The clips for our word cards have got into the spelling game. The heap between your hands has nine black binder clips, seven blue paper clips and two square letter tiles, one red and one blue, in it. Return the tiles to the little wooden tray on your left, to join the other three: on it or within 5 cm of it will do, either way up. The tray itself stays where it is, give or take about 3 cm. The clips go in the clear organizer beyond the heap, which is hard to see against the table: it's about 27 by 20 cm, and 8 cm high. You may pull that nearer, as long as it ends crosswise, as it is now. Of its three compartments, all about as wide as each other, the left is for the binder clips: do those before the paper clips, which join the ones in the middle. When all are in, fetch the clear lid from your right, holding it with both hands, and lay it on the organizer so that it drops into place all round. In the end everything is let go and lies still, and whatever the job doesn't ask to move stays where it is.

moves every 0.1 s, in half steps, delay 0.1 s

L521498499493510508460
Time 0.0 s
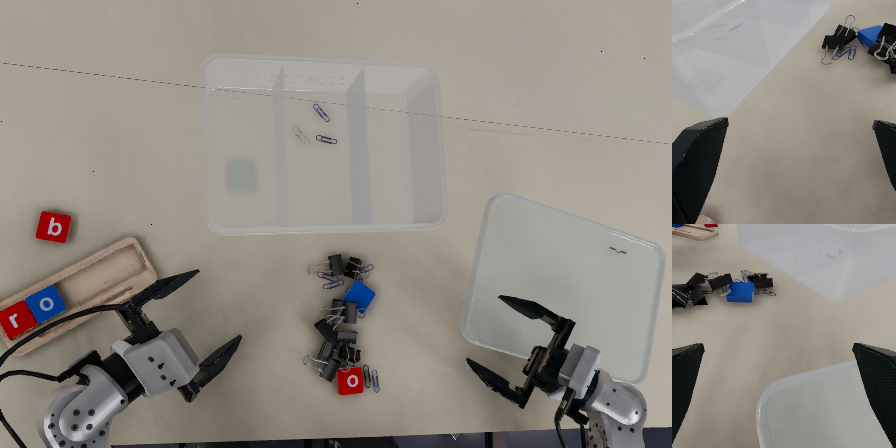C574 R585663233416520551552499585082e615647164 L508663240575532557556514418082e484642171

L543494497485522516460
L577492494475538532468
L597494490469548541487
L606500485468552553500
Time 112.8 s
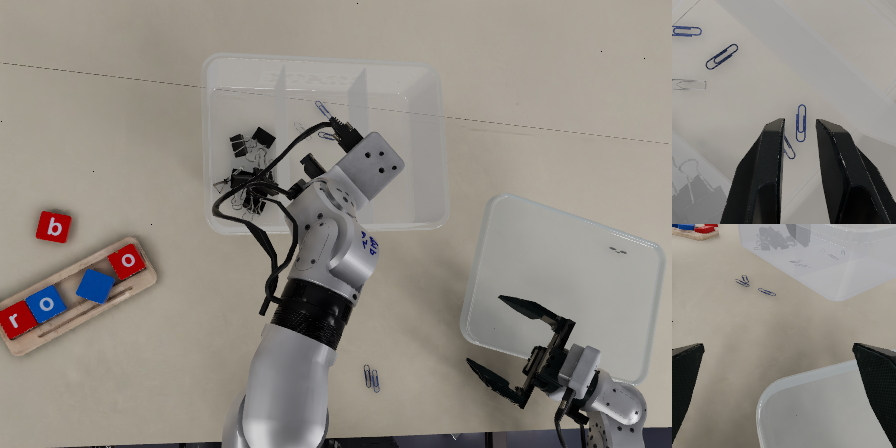C574 R585663233416520551552499585082e615647164 L542666274536587534570500428018e517614219

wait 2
L503476496
L505452491
L508422479508502489500
L512404465517502479500
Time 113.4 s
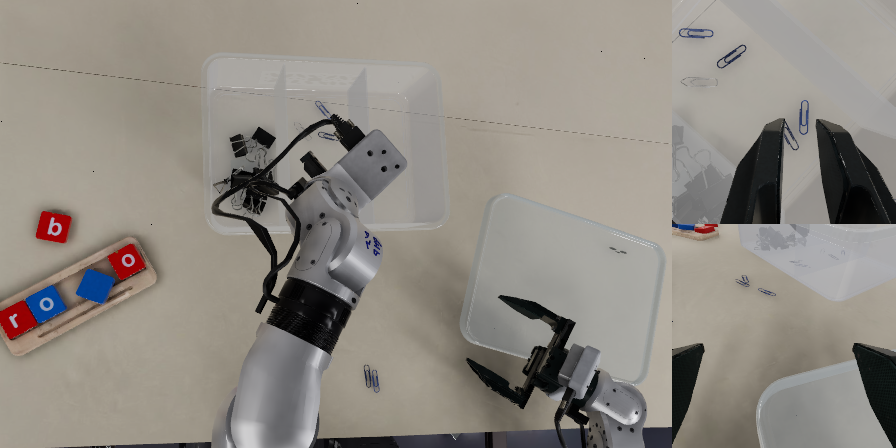C574 R585663233416520551552499585082e615647164 L540659273535586537570502429018e510614218

L528408434529508464500
L550416405537514452500
L559448390533520458500
L563468390528524467500
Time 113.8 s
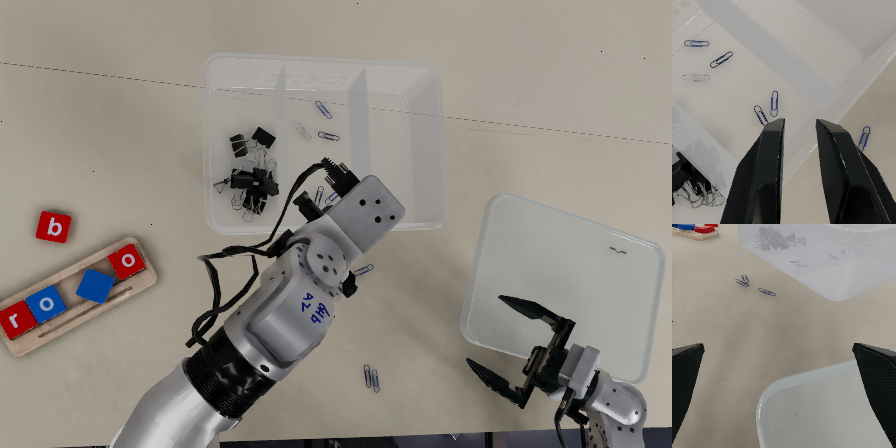C574 R585663233416520551552499585082e615647164 L543651259552571547568500426018e495619212

L549524421507520492500
L531568454491516513500e521536499
L513582485482510526500
L496582502481504531500
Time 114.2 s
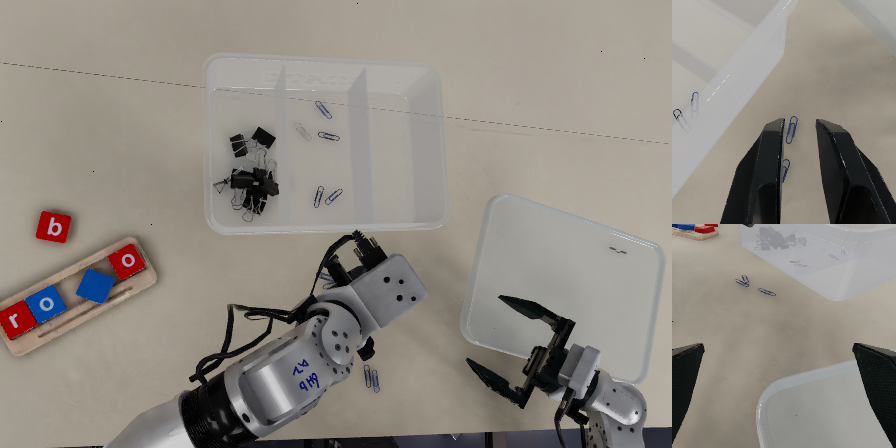C574 R585663233416520551552499585082e615647164 L551659247556573539558499418018e493626208

L490546507489500519500
L493522503494498507500
L495504503
L497498504
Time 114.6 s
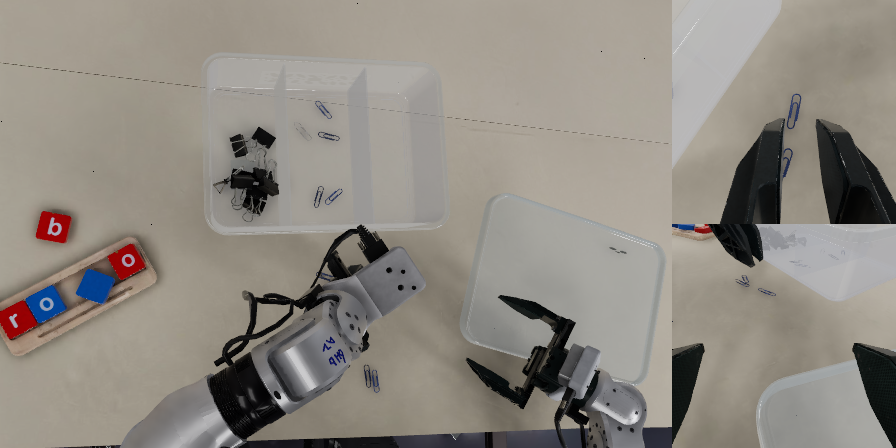C574 R585663233416520551552499585082e615647164 L550665248549580535558501418018e497627210

hold
hold
hold
L505524506
L514550511
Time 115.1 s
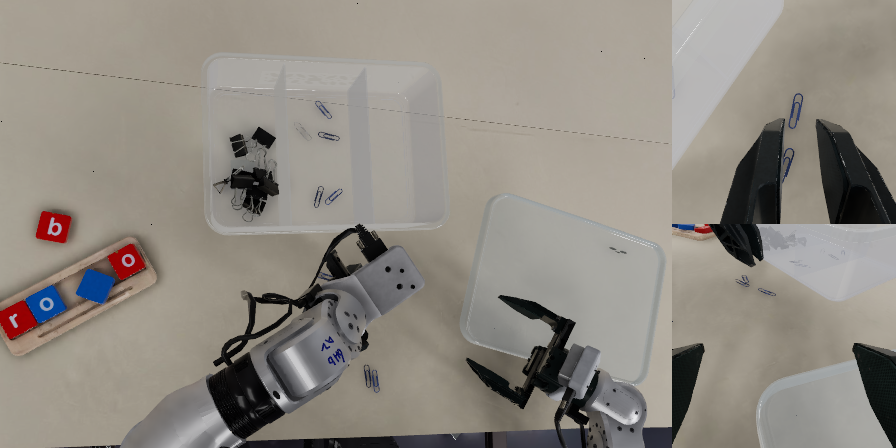C574 R585663233416520551552499585082e615647164 L550666249550579535558500419018e497628209

L514562511
L508558507
L502536504
L503516501
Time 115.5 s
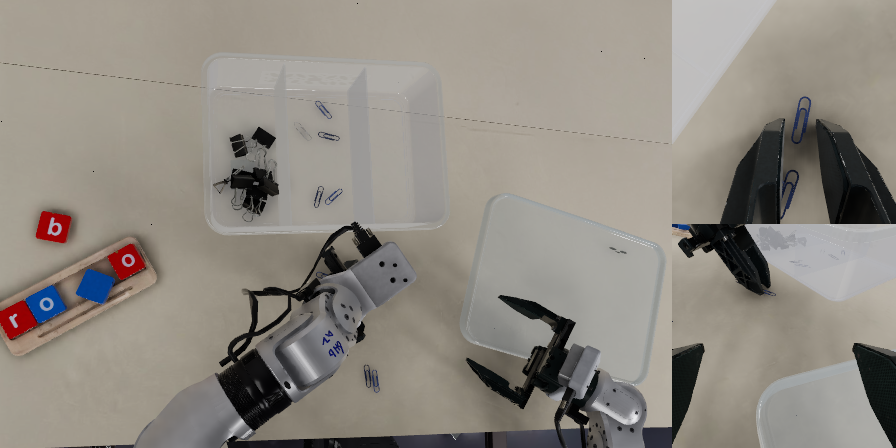C574 R585663233416520551552499585082e615647164 L552674251551578537559500419018e499631209

L497512493497500504483
L496512491495500504483
L496512491495500504495
L496512491495500504495
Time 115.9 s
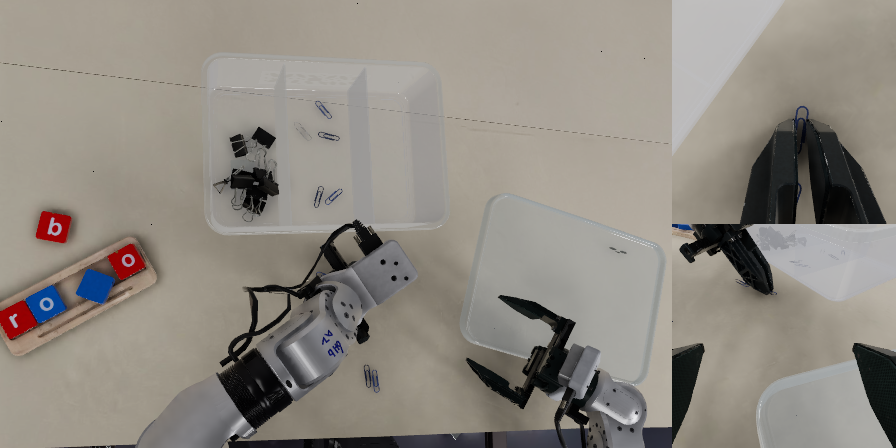C574 R585663233416520551552499585082e615647164 L552674251551578537558500419007e499631209

L497512493497500504495
L497492493
L497472493
L494442496
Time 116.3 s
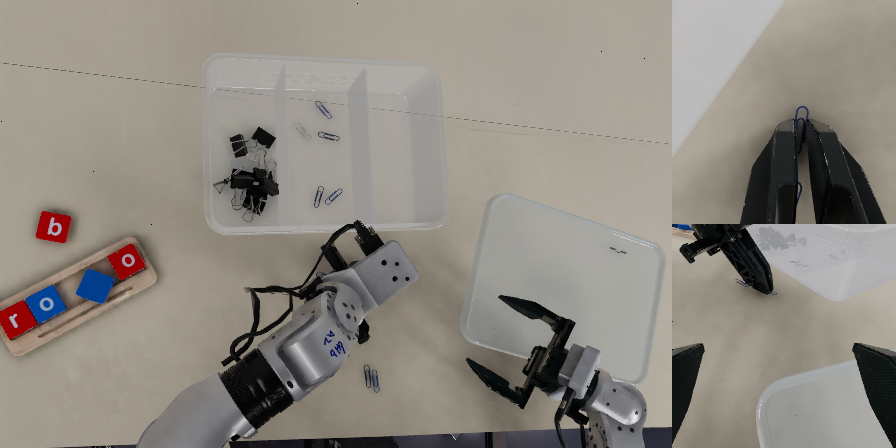C574 R585663233416520551552499585082e615647164 L551674250548580536558501419007e499630210

L496414506
L499412516504502494495
L494430516501502493495
L499456512501502493495
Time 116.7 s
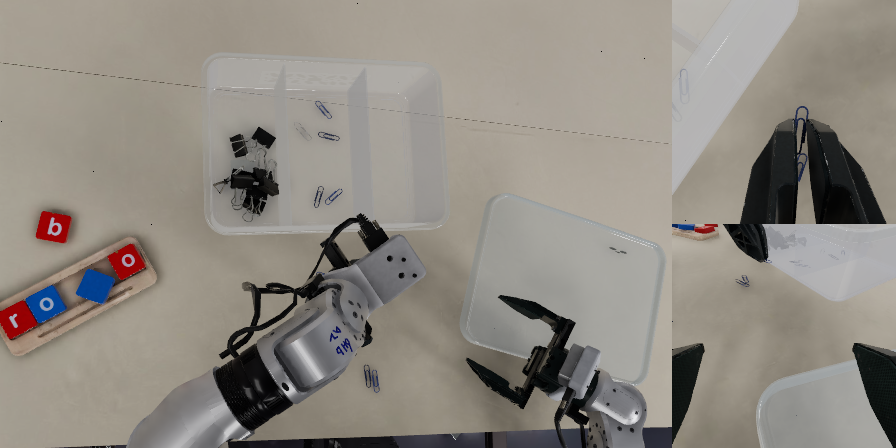C574 R585663233416520551552499585082e615647164 L548662252547581535558502419007e498625211

L503474507501500493495
L507482506
L508482507504500494495
L507484506
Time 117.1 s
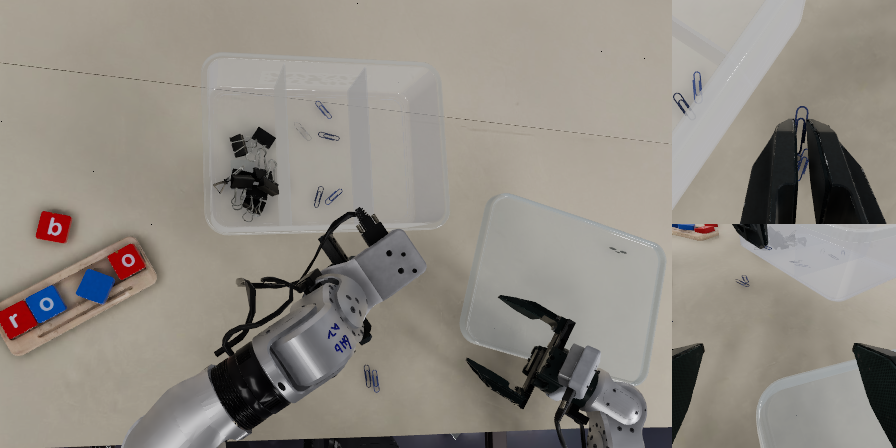C574 R585663233416520551552499585082e615647164 L548662252548581535558501419007e497623212

L508484507
L507486506
L506490504
L503494501
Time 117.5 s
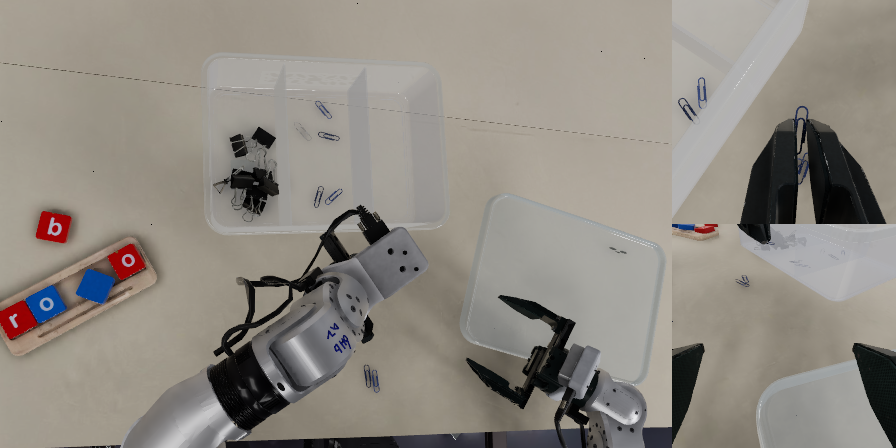C574 R585663233416520551552499585082e615647164 L549660252549579536559500419007e497623212

L503496501
hold
hold
hold
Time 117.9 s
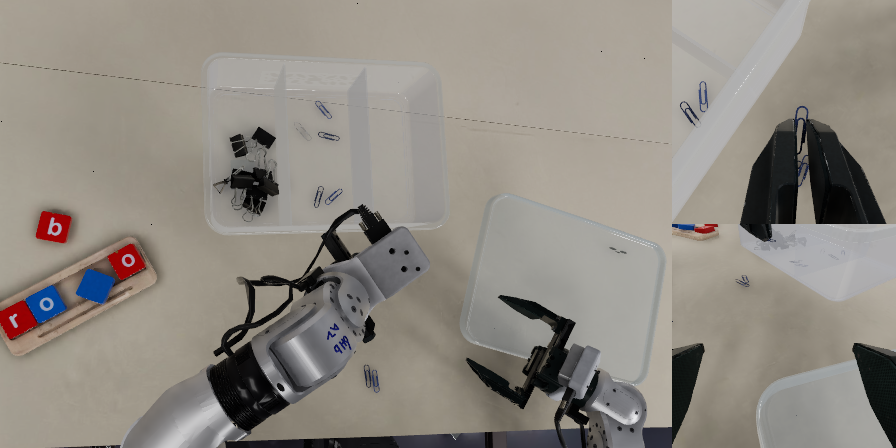C574 R585663233416520551552499585082e615647164 L549660252549579536558501419007e497623212

hold
L490478507502490499495
L479456512505480496495
L460424523504466494495
L448404531504454494495
L436442548489454505495
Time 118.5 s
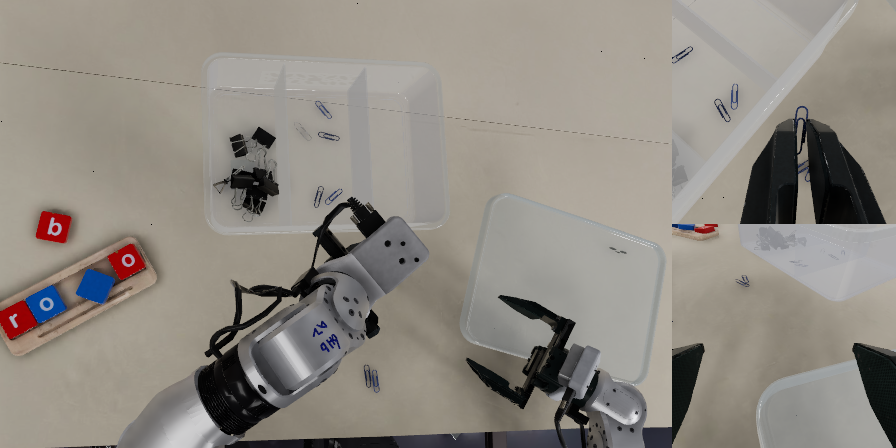C574 R585663233416520551552499585082e615647164 L543648257543576549573502432007e498620213

L434486558476460514495e521430525
L449550564470472521495e537436527
L461594563469480523495
L473612550477488522495
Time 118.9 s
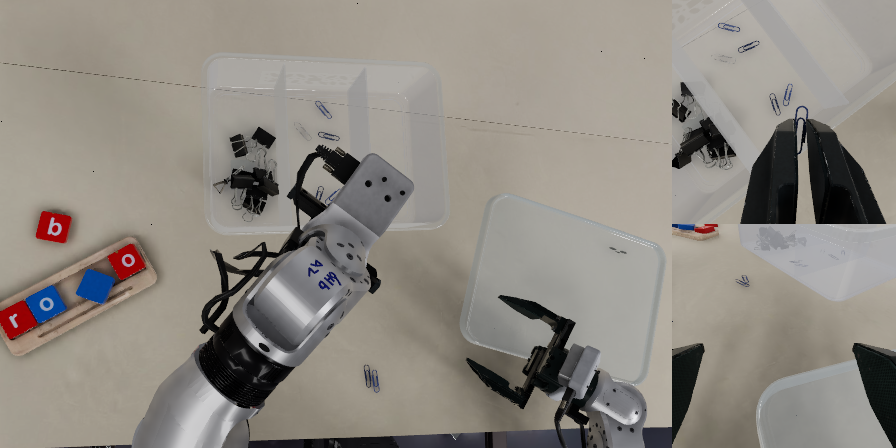C574 R585663233416520551552499585082e615647164 L539650267532585542583497444006e504612217

L468600544487490519495
L471580532495492513495
L474562525501494511495
L482534518502496510495
